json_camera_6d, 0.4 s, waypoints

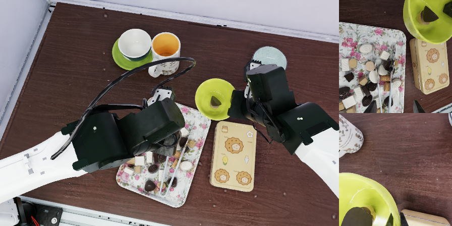R 177 -34 648, -20 -22 95, 96 14 23, 7. L 2 51 576, 42 2 91, 89 17 -42, 43. Camera 753, 0 -30 -95
{"right": {"position": [0.177, -0.034, 0.648], "rotation": [0.182, -0.965, -0.187, 0.963, 0.137, 0.232], "gripper": 0.007}, "left": {"position": [0.002, 0.051, 0.576], "rotation": [0.162, -0.986, -0.049, 0.893, 0.167, -0.417], "gripper": 0.043}}

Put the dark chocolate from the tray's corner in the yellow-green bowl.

{"right": {"position": [0.203, -0.085, 0.679], "rotation": [0.343, -0.924, -0.167, 0.936, 0.321, 0.142], "gripper": 0.000}, "left": {"position": [-0.048, 0.046, 0.565], "rotation": [0.090, -0.984, -0.153, 0.912, 0.143, -0.385], "gripper": 0.043}}
